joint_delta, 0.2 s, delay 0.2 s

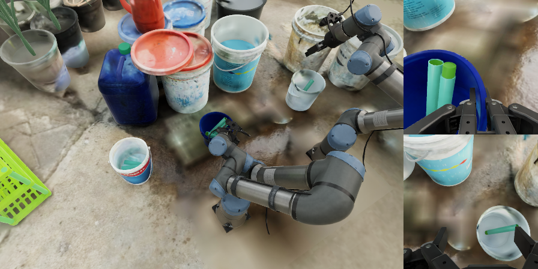R joints -72 -53 -112 -77 83 15, 369 -355 436, 48 2 -88, 2 -100 -1, 87. L joints -64 -54 -161 -44 45 88, 326 109 133, 43 -57 -70, -88 -44 -18, 11. Camera -205 583 1249, 46 -26 -85, -50 -87 0

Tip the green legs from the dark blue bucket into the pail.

L499534522444500499489
